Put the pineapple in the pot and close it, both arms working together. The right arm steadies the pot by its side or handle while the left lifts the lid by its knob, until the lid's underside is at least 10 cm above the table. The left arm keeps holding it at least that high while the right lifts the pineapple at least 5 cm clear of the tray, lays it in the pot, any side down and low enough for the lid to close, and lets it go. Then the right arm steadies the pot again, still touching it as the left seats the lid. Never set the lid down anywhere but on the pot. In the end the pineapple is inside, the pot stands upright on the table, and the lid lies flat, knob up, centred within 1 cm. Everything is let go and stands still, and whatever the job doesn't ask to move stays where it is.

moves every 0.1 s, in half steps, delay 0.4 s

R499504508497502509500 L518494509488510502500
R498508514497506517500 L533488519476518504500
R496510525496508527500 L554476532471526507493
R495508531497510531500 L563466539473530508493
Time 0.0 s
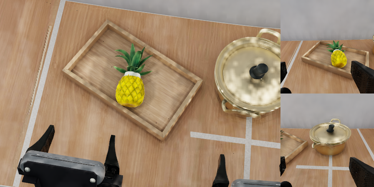C566 R550696305504535593600506493100 L478691317513529595599501486100

R493504535499510533500 L572464543475532510491
R495500535501510532500 L576466545475530510494
R496498529502508524500 L563474537481524507500
R498500527503508518500 L560480535483520509493
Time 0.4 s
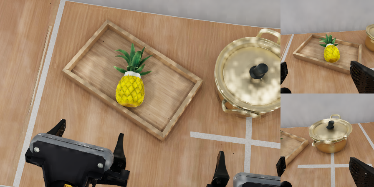C566 R550698308503540591598517489100 L485690320523546586596502473094

R498502527503508516500 L565484536483520511493
R496502527502508514500 L569482538483520511500
R496506527502508510500 L573482539485518510492
R498510525499508506500 L575484541486518512493
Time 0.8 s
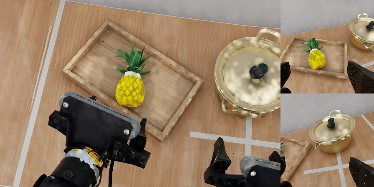C566 R549699313501542591594531484100 L496686326534557575591502458085

R498512523498508502500 L575486539486516512500
R501516520497508494500 L575488539488516512493
R503520518494510491500 L579494538490514512493
R506522515494512487500 L577494536492514511500
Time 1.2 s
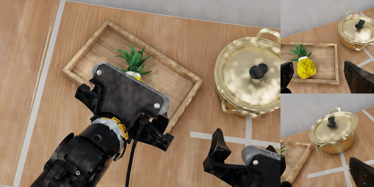C566 R548701317500543590591538481100 L507683332538565565584505447075

R511518517493514483500 L578498534494512511492
R510512523495512481500 L580500534494512513492
R506506527495512481500 L580502532494512513500
R504504528497512478500 L580508532496510513493
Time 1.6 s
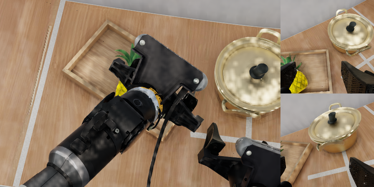C566 R546705319503547588590537477100 L520683338538572557578507438069

R504504526496512476500 L581514528496508513493
R506504523496512476500 L579518526496508513500
R505502521498512476500 L578524522496508513493
R505502519499512478500 L574528519496506513493
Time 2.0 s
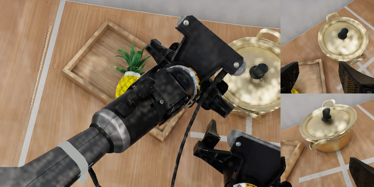C566 R547707322514550585592526470100 L533683344537577552573511432059

R505500517499512480500 L567530514496506513500
R504498514499508484500 L550524510498504511500
R504498512500506486500 L540522508499502508494
R504498510500506486500 L533520505499502508494
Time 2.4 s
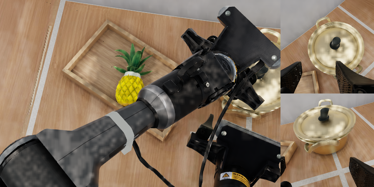C566 R547710325525551582592513463100 L546687348534581549568515428049

R502498510500506488500 L529518504499500506500
R501498508500504490500 L525516502499500506500
R501498506501504492500 L520512501
R501498506501504492500 L518510501499500504500
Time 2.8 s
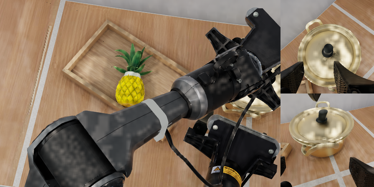C566 R548710327532550580591507459100 L553692349531583547565518426044

R501496508501504492500 L518510501
R503496508501502492500 L518510501499500504500
R503496506501502492500 L518510501
R501496506499502494500 L512506500
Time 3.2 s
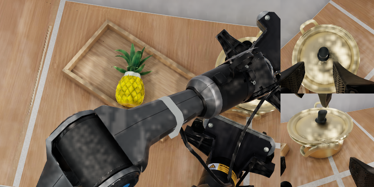C566 R548711327536549579590503457100 L557695349528584546563520425043

R501496504 L508502501
R501496504 L504500501
L504498501
L504498501
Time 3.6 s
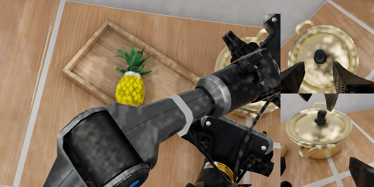C566 R548711328538549579590501456100 L559697349527585545562520425043

L504498501
hold
hold
hold
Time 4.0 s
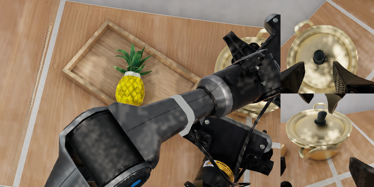C566 R548710328539548579590500456100 L559697349527585545563520425043

hold
hold
R506510515 L506518511498500500500
R510516527 L509532519496498499500
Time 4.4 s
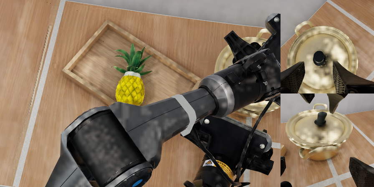C566 R548710328539548579590499456100 L559697349527585546563520425043

R511518531 L510536523
R507518531 L510532523
R506518527 L509524521499500494500
R506516523 L511518517499500494500
R503514518 L508512515499500494500
R502514514 L508510513
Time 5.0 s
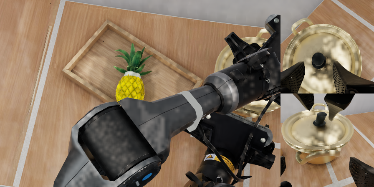C566 R550712332540547579590497455100 L560702352525586544564520425043

R504514514 L508510513
R504514514 L508510513
R504514514 L508512513
R502512512 L506508511
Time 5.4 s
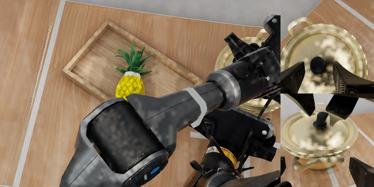C566 R551714336540547579590498456100 L561705353526586544564519426043

R501508506501500504495 L503502508499500496495
R500506502501500504495 L503498506499500496495
R500504500500500502490 L503496506501500496490
R502502500500500502490 L503498506501500496490
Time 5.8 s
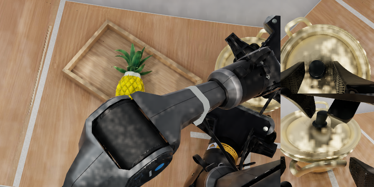C566 R552716338540547579590498456100 L562708355526586543564518425043

R502502500500500502490 L503498506501500496490
R502502500500500502490 L501500504500500498490
R502502498498500502490 L500500502500500500490
R502502498498500500490 L500500500500500500490
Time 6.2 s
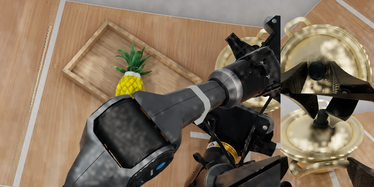C566 R552716338539547579590498456087 L562708355527586544564518426031

R500502498498500500490 L500500498500500500490
R500502498498500500495 L500500498500500500495
R500502498498500500495 L500502498500500500495
R500502498498500500495 L500500498500500500495
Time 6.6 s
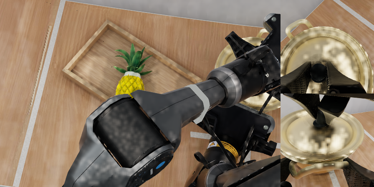C566 R552716338539547579590499456079 L562707356527586544565518426023

R500502498498500500505 L500500498500500500505
hold
hold
L500472498
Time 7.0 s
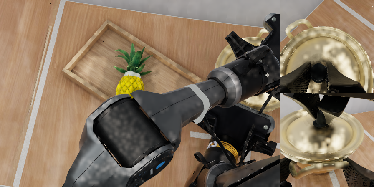C566 R552716338539547579590499456079 L562707356527586544565518426023

L500442498
L500440500
L494420501
L488408504502498498500
L483406505
L459420507502492498500
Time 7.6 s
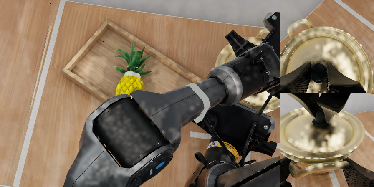C566 R552716338539548579590499456079 L562704355526586543565517426023

L433436511502486500500
L425452512500484500500
R500500500500500500521 L415472514500484502500
R500500500500500500521 L409484512498482502500
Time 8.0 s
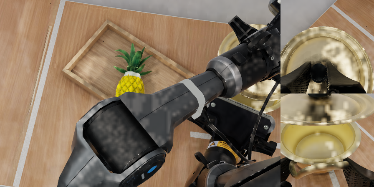C566 R552716338539548579590499456079 L561692356527586543566516427023

R500498500502500500512 L411490512500482502500
R500494502 L411488512500482500500
R502494502 L411486514502482498500
R502494502 L417486515502482498500
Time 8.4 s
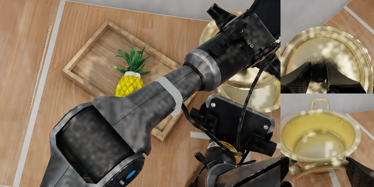C566 R552717338539549578590499456098 L548687359523586546572517433023

R494486487 L417486515502482498500
R485478470 L415486515504482497500
R484474460 L419488513504484497500
R481472458501500504500 L417488513504484499500
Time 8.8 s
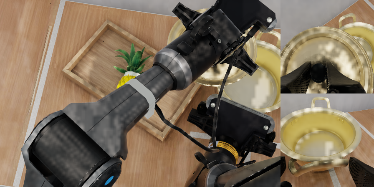C566 R552717338539549578590499456099 L534686360517586547579517441023

R477472459502498510500 L415488514502484500500
R474472462504496512500 L417488515502484500500
R473480472503492520500 L417488513502484500500
R473486480504488526500 L415490514504484499500
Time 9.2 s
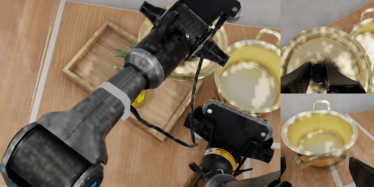C566 R549713333538548579590501456099 L520686363512586549584517449023

R470490489504486528500 L419490513504486499500
R465492495503484530500 L417490513504486499500
R462490500503484532500 L415490514504484499500
R464490502503486532500 L419490513502484500500
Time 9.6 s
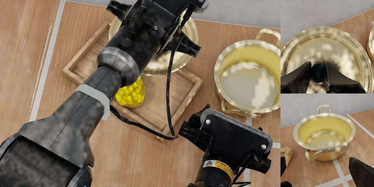C566 R545708328531548582591511459099 L506686365507586550589517458023

R462490504499488533500 L419490513502484500500
R460490506497488533500 L417492513502484500500
R461490508497486531500 L419492513504486499500
R456484515495486531500 L417490513504486499500
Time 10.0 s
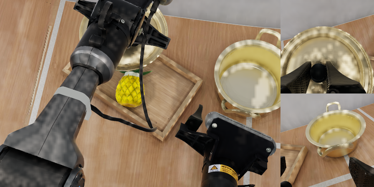C566 R540706328517550585590527466099 L492686368502586551593517467023

R452482518493484532500 L415492514504484499500
R454480517491484530500 L419494513502484500500
R454482515486482527495 L419494515502484502500
R454482515483482523495 L418496517502484502500
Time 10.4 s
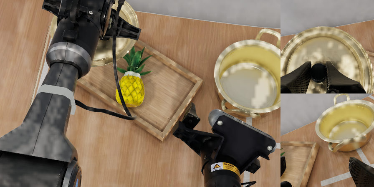C566 R535705329504553585586542470099 L479686370498586551596517476023

R458484515483480519500 L420494519502486502500
R458484515478478516500 L418494521504486499500
R456486517474476512500 L414494522504484499500
R461492512475478508500 L428494520504486499500
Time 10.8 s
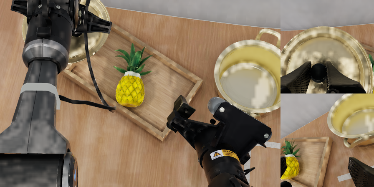C566 R529703331489559580581553473095 L465686371492586550598517486023

R460494514470476503500 L456494515502492502500
R458494515465472497500 L481492509
R454494519462470490500 L495492507
R457494521461468486500 L495492507
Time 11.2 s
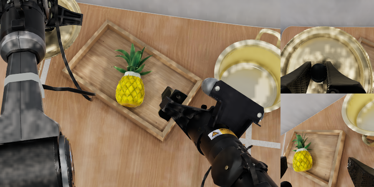C566 R522700334475566571579556476095 L452687373488586549599516496023

R455498521462470480495 L495492507
R451500522464470475495 L495492505
R449502524469474469500 L496494503
R453504526472478464500 L496498503
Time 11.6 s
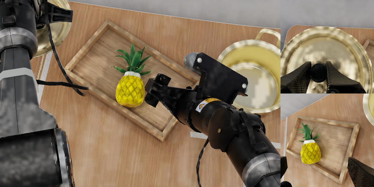C566 R515699339468579553584550478095 L450687374488586549599516497023

R468504517481486473500
R476508514485492472500
R478510512488494474500
R480510513490494473500
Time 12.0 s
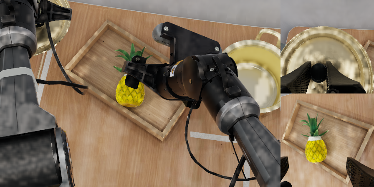C566 R506699344473590533593533485090 L450686375487586550599517497023

R485508510490496477500
R491508507493498479500
R493508507493500481500
R495508505493500481500
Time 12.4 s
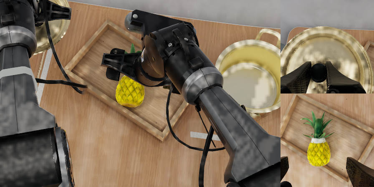C566 R501700347485595526597519488090 L449686375487586550599517497023

R495508505493500481500
R495508505495500481500
R497506505496500485500
R500502502496500488500
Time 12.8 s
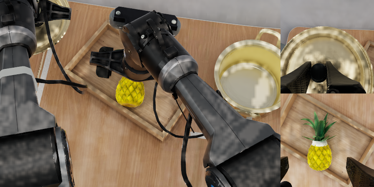C566 R499702349494597523599508489090 L449686375487586550599517497023

R504498499497502494500
R504496497
R504496497
R504496497
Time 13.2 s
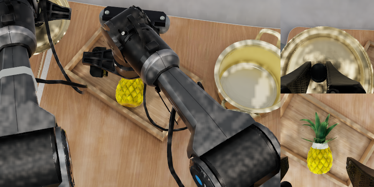C566 R498704350502598521599501490090 L449686375487586550599517497023

R502496498
hold
hold
hold
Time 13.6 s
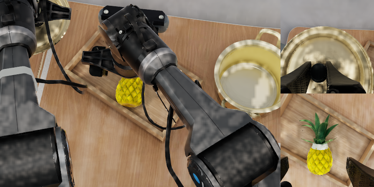C566 R498704351502598521599500489090 L449686375487586550599517497023

hold
R498522500
R498546498500502498500
R497564496
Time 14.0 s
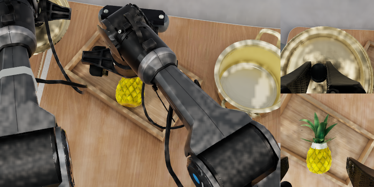C566 R498703350503598520599499489090 L449686375487586550599517497023

R496572499498502498500
R494560503
R495548505
R497540507
R497536507
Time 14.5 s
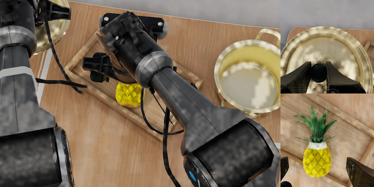C566 R498711349505598518599497487090 L449686375487586550599517497022

R499524506502500502495
R501514504502502502495
R500506502502502502490
R500504502500500502490
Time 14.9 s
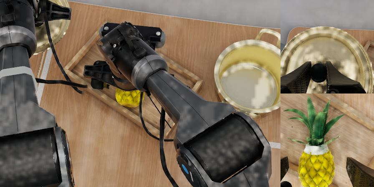C566 R497718350505598518599497487090 L449686375487586550599517497022

R500504502500500502490
R500504502500500502490
R500504500500500500490
R500504498500500500490
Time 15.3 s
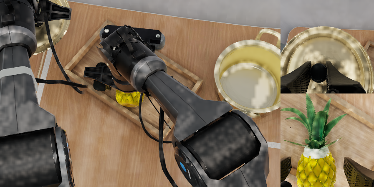C566 R497720350505598518599497486077 L449686375487586550599517497022

R500502498500500500490
R500502500500500500490
R500500500500500500490
R500500500500500500490
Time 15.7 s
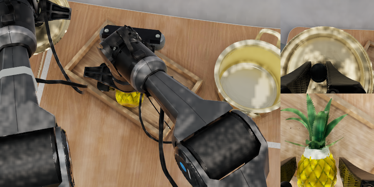C566 R497720350505598519599497487062 L449686375487586550599517497022

R500500500500500500490
R500500500500500500490
R500500500500500500495
R500500500500500500495
